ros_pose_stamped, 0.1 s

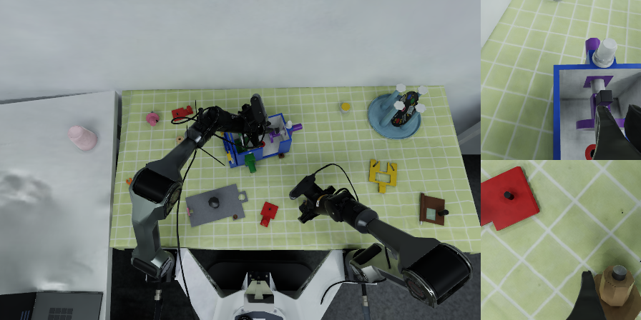R 180 -162 45, 21 20 -96, 69 -72 0, 43. L 408 -39 132, 18 -72 -67, -97 -25 1, 17. Camera -4 -1 999, 33 5 -94, 0 -100 -6
right_pose: {position: {x: 0.1804, y: -0.1624, z: 0.0449}, orientation: {x: -0.918, y: -0.370, z: -0.134, w: 0.054}}
right_gripper: {position: 0.0429}
left_pose: {position: {x: 0.4083, y: -0.0389, z: 0.1318}, orientation: {x: 0.724, y: -0.558, z: 0.319, w: 0.250}}
left_gripper: {position: 0.0169}

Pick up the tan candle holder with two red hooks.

right_pose: {position: {x: 0.1813, y: -0.1606, z: 0.0377}, orientation: {x: -0.917, y: -0.371, z: -0.134, w: 0.057}}
right_gripper: {position: 0.0438}
left_pose: {position: {x: 0.4083, y: -0.0389, z: 0.1317}, orientation: {x: 0.724, y: -0.558, z: 0.319, w: 0.249}}
left_gripper: {position: 0.0166}
